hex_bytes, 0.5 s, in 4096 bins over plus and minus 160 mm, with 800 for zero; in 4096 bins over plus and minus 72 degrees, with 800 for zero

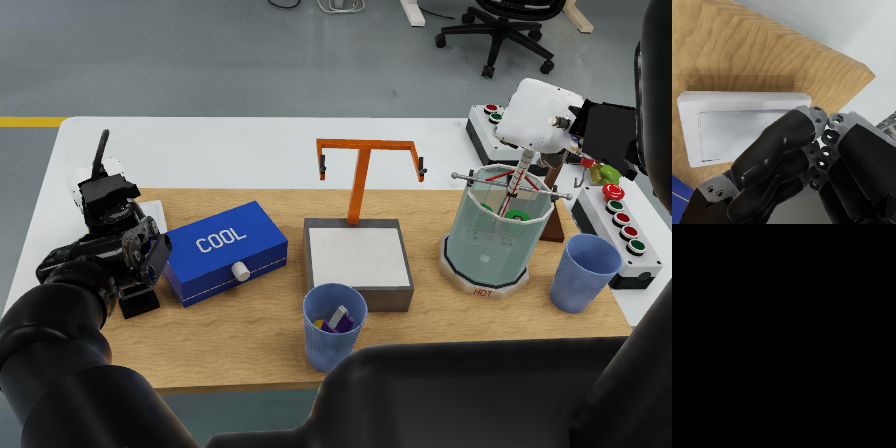R 308 481 650, 15 94 29, -74 -8 66, 31, tips -47 125 179, -51 179 196, -54 128 145, -73 134 134, -93 140 125. L -252 683 714, 31 78 54, -58 -30 76, 0, tips 35 119 188, 36 156 198, 41 122 149, 63 127 142, 84 130 134. Camera 742, 7 70 71, 99 -10 0

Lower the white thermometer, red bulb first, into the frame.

7EE7F46FB7F67F18009037FF7F380580280C800800800800800800800800800800800800800800800800FFF800800800800800800800800800800800800800800800
